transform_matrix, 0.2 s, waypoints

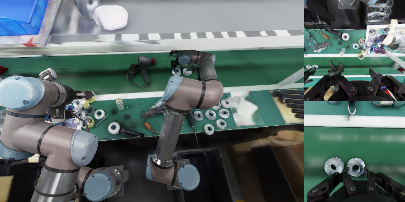R 767 -325 42, -1 1 -100, 0 100 1, 54. L 375 271 408, 44 3 -90, 0 100 3, 87. Camera 73 -3 968, 41 -8 -91, -9 -99 5
right matrix: -1.000 -0.002 -0.008 0.767 -0.002 1.000 0.006 -0.325 0.008 0.006 -1.000 0.042; gripper: 0.054
left matrix: -0.898 0.002 0.440 0.375 0.015 1.000 0.025 0.271 -0.440 0.029 -0.898 0.408; gripper: 0.087

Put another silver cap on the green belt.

right matrix: -1.000 -0.002 -0.004 0.718 -0.002 1.000 0.005 -0.342 0.004 0.005 -1.000 0.066
left gripper: 0.088
